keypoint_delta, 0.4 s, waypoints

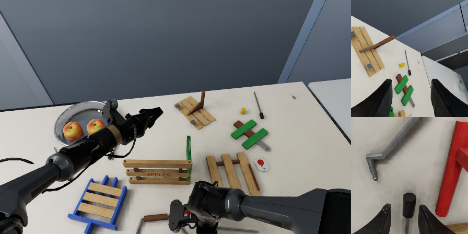R 93 723 192, 14 99 -2, 9 1 100, 27. L -64 518 450, 63 22 74, 50 -85 -18, 42. Camera 746, 0 76 65, 100 0 0

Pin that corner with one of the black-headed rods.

R501509500502501509501500500 L500500500500500500500500500
